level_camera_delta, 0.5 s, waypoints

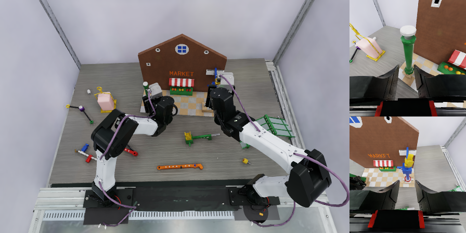R 162 743 533, 7 31 95, 100 2 -8, 46. L -146 870 607, -50 13 86, 86 3 50, 42. Camera 966, -2 87 50, 100 2 0

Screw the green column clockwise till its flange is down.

R500500500500500500500 L499496510502501498501
